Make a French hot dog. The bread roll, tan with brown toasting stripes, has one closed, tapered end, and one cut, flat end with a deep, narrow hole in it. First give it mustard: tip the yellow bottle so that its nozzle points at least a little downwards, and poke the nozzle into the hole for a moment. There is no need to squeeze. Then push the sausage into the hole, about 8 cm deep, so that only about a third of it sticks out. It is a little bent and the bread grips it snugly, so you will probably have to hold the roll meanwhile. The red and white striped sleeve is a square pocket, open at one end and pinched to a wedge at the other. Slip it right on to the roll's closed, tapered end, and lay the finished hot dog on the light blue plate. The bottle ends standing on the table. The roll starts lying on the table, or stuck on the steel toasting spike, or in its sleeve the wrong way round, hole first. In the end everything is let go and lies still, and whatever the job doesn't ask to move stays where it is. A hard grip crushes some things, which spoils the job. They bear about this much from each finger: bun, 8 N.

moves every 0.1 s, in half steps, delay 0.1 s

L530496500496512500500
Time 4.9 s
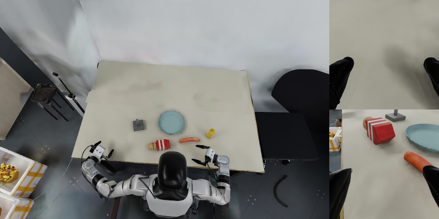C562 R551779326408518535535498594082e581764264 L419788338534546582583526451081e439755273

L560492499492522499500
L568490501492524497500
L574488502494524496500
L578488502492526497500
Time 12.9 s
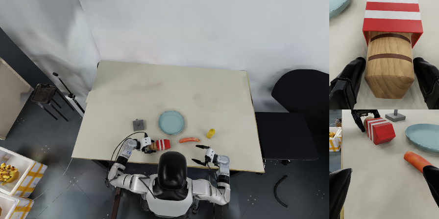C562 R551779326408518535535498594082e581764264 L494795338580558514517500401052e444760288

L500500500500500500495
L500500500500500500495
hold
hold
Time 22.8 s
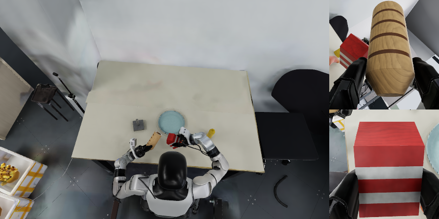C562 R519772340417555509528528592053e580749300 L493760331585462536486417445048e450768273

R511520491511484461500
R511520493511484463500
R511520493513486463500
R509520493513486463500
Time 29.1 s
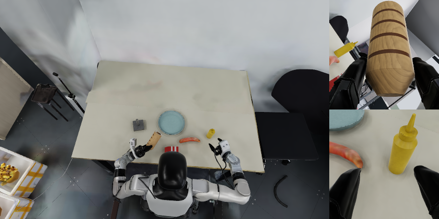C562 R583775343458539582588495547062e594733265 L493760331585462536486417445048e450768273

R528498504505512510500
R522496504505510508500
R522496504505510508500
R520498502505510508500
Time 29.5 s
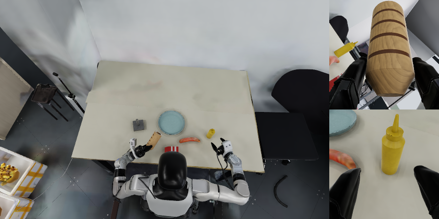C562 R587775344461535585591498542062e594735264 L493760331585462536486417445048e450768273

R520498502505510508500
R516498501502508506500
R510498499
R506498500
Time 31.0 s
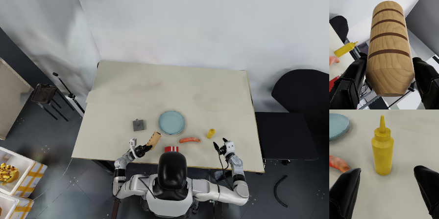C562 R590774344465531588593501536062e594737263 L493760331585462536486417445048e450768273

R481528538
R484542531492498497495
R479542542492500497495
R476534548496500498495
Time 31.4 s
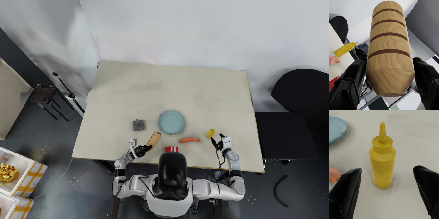C562 R587776354465529589593501537059e593743269 L493760331585462536486417445048e450768273

R482538531494500496495
R488530523496498496495
R488522521
R491514513498498498495
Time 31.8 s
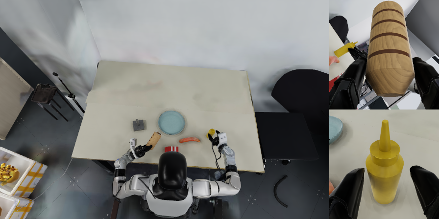C562 R584781360465530589593501536053e591749275 L493760331585462536486417445048e450768273

R492510505496498498495
R492504503498498498495
R490502503500498498495
R490498505500496498495
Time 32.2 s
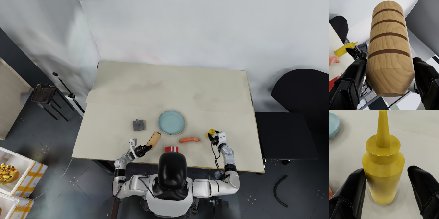C562 R584783361466531589593501536047e590750277 L493760331585462536486417445048e450768273

R490498503500496500495
R492498503500498500495
R496500500500498500495
R496500500500498500495
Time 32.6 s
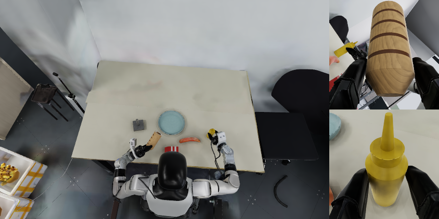C562 R584782361465531588593500537041e590750277 L493760331585462536486417445048e450768273

R498500500500500500495
R500500500500500500495
R500500500500500500495
R498500500500500500495
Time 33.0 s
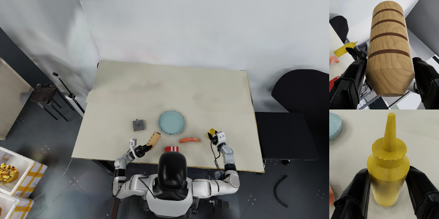C562 R583782361465531588593500537038e590750277 L493760331585462536486417445048e450768273

R492476503507500493508 L515506511498500504500
R482454503513500489500 L530512524497502508500
R470446506524500480500 L543518531493504511500
R463448513534500475500 L545524533491504513500
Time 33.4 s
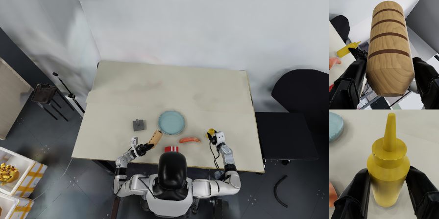C562 R581780361466531589593495537038e591748276 L496761334586464536488417445048e451769276

R457456515540500471500 L545526531491504513500
R457460513540500469500 L545526531491504513500
R455468510536500469500 L545524531491506513500
R457468509536500469500 L545524531491506513500
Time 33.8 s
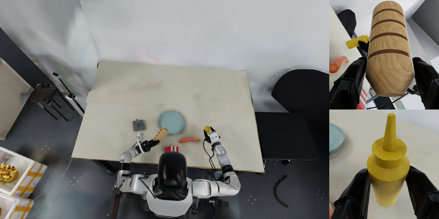C562 R574773363471518594590471533038e591749275 L503764340589472535493414449048e453770282

R455468510538498469500 L529518518495504508500
R453464510540498469500 L517512507496502504500
R453464510538498469500 L506506500
R453466510538498469500 L504502500
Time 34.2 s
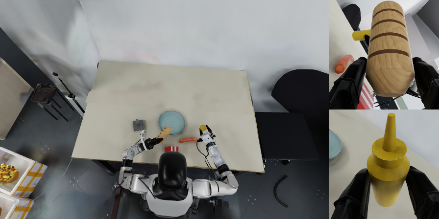C562 R567769365473504596582449525038e589753276 L507766343591477534496413452048e455770286

R453466510538498469500 L504500500
R452468508536500469500 L504500500
R456470507536500469500
R454470508536500469500
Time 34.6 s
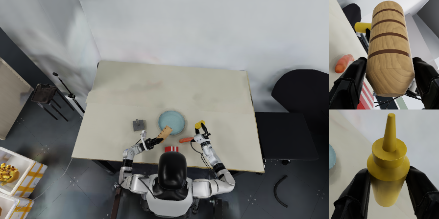C562 R560764366472490596572432514038e587755279 L507767343591477534496413452048e455770286

R452470508536498469500
R456474507536502469500
R456474507536500469500
R456474507536500469500
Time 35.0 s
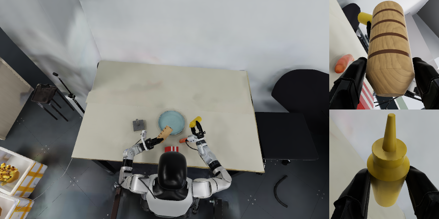C562 R551759367469475591556417497038e583758284 L508767343591477534496413452048e455770286

R456472507535500467500
R454474506536500469500
R454474506536502469500
R454474506536502469500
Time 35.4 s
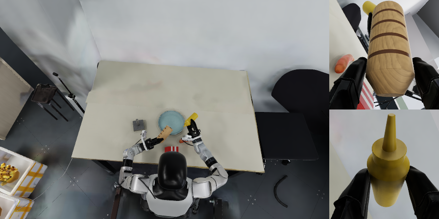C562 R544755369463464586542411481038e581759288 L508767343591477534496413452048e455770286

R454472506536500469500
R454472506536500469500
R470482504524500480500
R472484502523500482500
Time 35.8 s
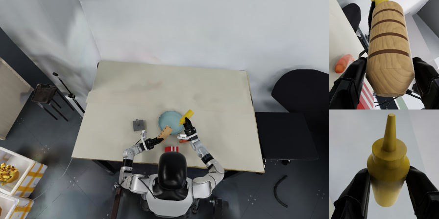C562 R535751370455455577524411461038e576760294 L508767343591477534496413452048e455770286

R472482502523500482500
R468478503523498482500
R478484502515498489500
R482488501513500491500
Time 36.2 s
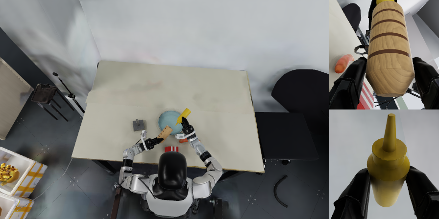C562 R531749370450452572514414452038e574759297 L508767343591477534496413452048e455770286

R482486501513500491500
R478482502515498491500
R480482502517498491500
R478484502515498491500
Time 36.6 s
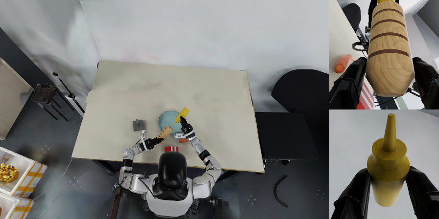C562 R528748371447450569509416446038e573759298 L508767343591477534496413452048e455770286

R482486499513500491500
R486488499510498495500
R490488499508498497500
R492490499
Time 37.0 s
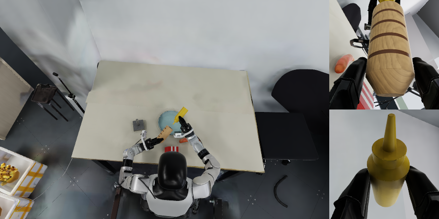C562 R526748371445449567505418442038e572759300 L508767343591477534496413452048e455770286

R492490497
R494488498
R494488498
R494492498
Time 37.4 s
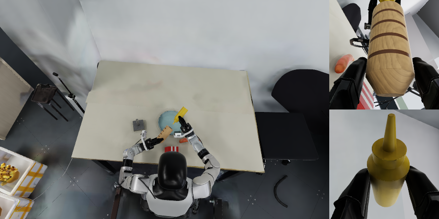C562 R526747371445449566505419441038e572758300 L508767343591477534496413452048e455770286

R496496498
hold
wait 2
R491506489498500502500
R484514479
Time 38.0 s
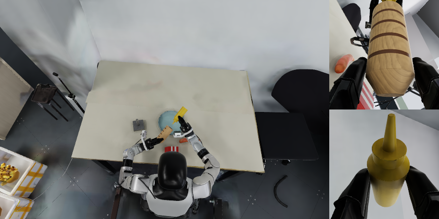C562 R525747371444448565505420440038e571758300 L508767343591477534496413452048e455770286

R486514479
R484516481
R487514483
R485516483
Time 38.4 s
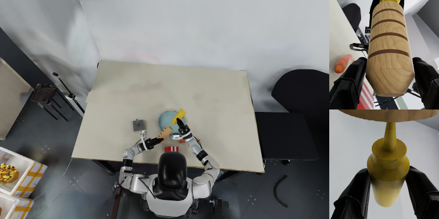C562 R523748367445447565506420440038e571760299 L508767343591477534496413452048e455770286

R489512489
R491510491
R491512489
R489514487
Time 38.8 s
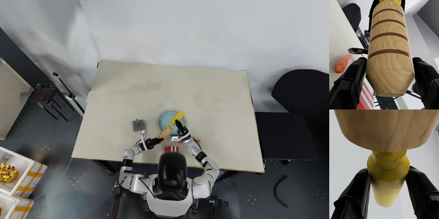C562 R521749366445447565506420440038e571761298 L508767343591477534496413452048e455770286

R487514485
R491512489
R493508493
R498506496
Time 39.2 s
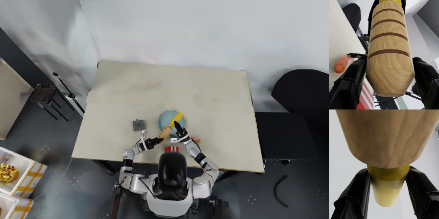C562 R520750364445447565506420440038e570762297 L508767343591477534496413452048e455770286

R498508496
R498508496
R498508496
R498504496
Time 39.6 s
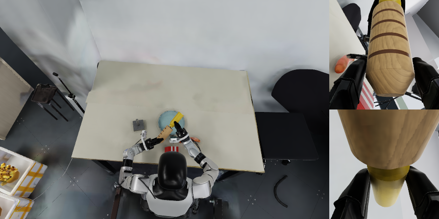C562 R520751364445448565506420440038e570763297 L508767343591477534496413452048e455770286

hold
hold
hold
hold
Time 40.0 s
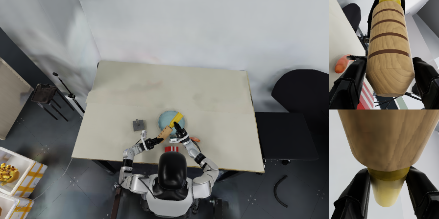C562 R519751363445448565506420441038e570762297 L508767343591477534496413452048e455770286

R515490517
R531480534
R548474546494500504500
R560474547491502511500
R557490534480500522500 L502502504503504508500
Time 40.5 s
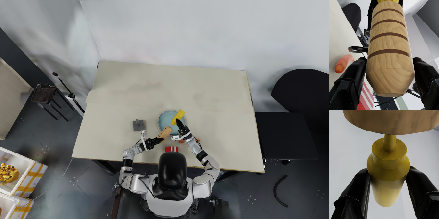C562 R524749368444450566506418443038e572760298 L508767343591477534496413452048e455770287

R554502520472502528500 L503504508503508514500
R551508512468502533500 L503508510504512520500
R549512506467500535500 L501512510504512520500
R547510506469500535500 L501512510504512520500
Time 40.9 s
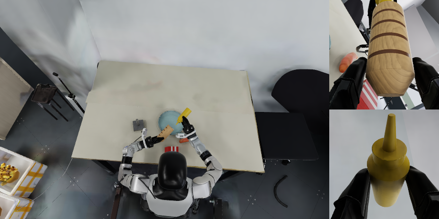C562 R533751372452454575518411457038e575759297 L508767344594484529501414449048e454768290

R547510506469500535500 L499512510504512522500
R547508506469500535500 L499512510504512522500
R546510504469500535500 L499512510504512522500
R548510504469500535500 L499512510504512520500
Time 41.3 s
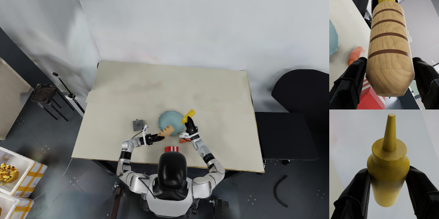C562 R540754373460462583535409476038e578759293 L509768346598495521507416446048e453764296

R546510504469500535500 L497510510506510520500
R547508506469500535500 L497512510506510522500
R546508504469500535500 L497510512506510522500
R546508504469500535500 L497510514504512522500
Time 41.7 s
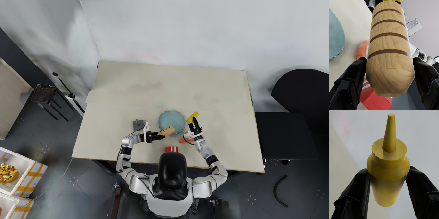C562 R548758373466474590551414495038e581758289 L509770348599506514513419442048e453760301

R546510504469502535500 L497510514504512522500
R546508504469502535500 L495512512504510522500
R548508504469502535500 L495512512506510522500
R548510504469502535500 L495510514506510522500
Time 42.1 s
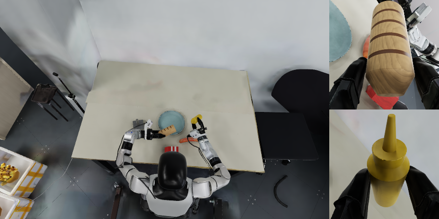C562 R556762374470488595566426511038e583757287 L509771349598518506518423438048e454755307

R548510504469502535500e507496487 L495508516506510522500
R548510504471502534500e507496489 L495510514506510522500
R552508504471502534500 L493508515506510522500
R552510504470502532500 L493506511505504514500
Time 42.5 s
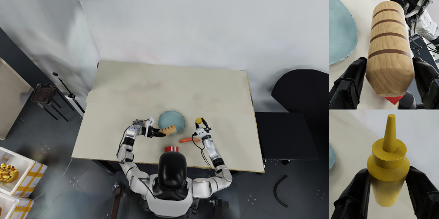C562 R562766375471502596579444525038e585756285 L509773351595530499522428434048e456751311

R556512504468504533500 L495504508503500508500
R554512504468504533500 L496500504
R555510506468504533500 L496496506
R553506506470504532500 L496494506
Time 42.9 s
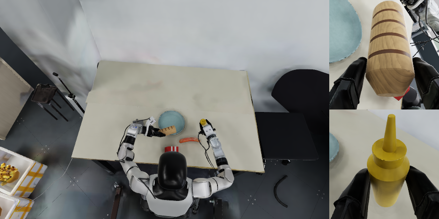C562 R570772375469517594587466535038e586754285 L508774352594534498524429434048e457749313

R555508506470504532500 L496494506
R552514504470504532500 L496496506
R550514504474504528500 L498496504
R540512503482504524500 L498496502
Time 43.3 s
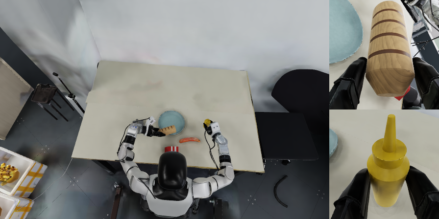C562 R577776375466530589592490539038e586752288 L508774352594535498525430433048e457749313

R526512502491504515500
R518512503497504508500
R514508503
R510506505
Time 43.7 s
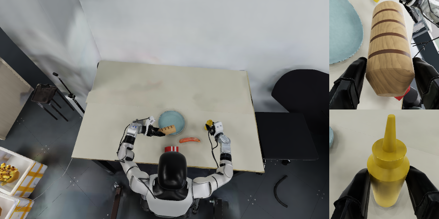C562 R581780375464534587593501538038e585752291 L508773352594535499525430433048e456749313

R510504503
R508498505
R510500503
R508506503
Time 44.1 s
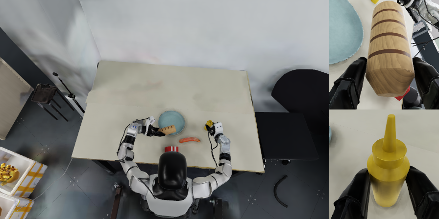C562 R581782376464533587593501538038e584753292 L508773352594535499525430433048e456749313

R508504501
R508504499
R508504497
R508504497
